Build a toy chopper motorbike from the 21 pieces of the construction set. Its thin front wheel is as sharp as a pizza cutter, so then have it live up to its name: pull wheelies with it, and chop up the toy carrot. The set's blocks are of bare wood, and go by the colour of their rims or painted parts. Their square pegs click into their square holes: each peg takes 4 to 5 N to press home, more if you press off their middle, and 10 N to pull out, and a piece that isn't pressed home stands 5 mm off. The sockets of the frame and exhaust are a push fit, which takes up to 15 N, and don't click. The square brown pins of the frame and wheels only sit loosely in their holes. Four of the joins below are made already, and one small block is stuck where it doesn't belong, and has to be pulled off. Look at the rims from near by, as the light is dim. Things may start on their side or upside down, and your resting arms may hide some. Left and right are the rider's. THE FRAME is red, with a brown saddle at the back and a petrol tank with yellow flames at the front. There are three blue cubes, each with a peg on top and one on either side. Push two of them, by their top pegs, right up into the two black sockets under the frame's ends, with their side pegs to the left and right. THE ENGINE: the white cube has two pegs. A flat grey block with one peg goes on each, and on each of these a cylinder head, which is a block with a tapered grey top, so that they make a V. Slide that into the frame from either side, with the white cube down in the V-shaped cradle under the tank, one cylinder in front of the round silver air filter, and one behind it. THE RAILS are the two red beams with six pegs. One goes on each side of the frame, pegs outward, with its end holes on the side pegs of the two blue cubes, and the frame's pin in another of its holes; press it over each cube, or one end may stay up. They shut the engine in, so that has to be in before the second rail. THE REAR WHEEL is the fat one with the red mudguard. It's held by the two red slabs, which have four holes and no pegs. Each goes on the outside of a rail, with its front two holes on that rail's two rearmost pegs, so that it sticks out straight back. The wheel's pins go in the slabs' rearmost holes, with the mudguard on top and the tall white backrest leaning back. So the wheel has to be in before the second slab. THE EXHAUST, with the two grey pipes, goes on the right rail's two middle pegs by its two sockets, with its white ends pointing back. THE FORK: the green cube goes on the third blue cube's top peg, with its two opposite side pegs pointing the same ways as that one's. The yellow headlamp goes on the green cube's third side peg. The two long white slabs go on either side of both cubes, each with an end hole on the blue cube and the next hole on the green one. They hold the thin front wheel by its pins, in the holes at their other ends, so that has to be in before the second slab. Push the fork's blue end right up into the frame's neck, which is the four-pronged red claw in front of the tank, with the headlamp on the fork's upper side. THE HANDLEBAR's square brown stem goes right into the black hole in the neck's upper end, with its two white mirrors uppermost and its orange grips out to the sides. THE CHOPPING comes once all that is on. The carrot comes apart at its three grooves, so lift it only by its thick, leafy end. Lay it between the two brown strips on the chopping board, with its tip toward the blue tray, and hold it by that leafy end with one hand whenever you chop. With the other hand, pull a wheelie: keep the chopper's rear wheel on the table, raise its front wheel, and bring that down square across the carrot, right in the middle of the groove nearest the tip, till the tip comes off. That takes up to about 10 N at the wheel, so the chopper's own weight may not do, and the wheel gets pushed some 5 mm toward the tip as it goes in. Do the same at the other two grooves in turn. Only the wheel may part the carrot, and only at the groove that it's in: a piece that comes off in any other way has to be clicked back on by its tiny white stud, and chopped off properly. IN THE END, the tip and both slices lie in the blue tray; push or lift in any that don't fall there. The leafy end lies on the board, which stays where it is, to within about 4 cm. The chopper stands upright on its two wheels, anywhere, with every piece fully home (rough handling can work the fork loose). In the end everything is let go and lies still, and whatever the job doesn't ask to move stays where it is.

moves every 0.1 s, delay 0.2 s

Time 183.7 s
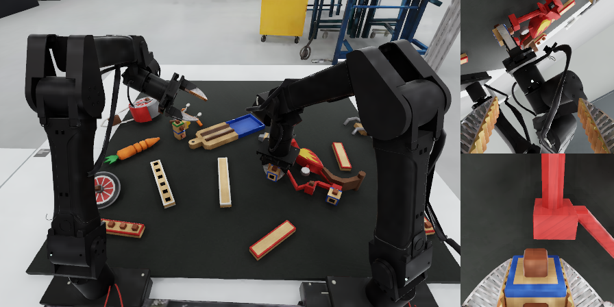C541 R532633376499600504587502450031 L480589399588546490536447576059

R503501496
R503501497
R502501497
R503503498
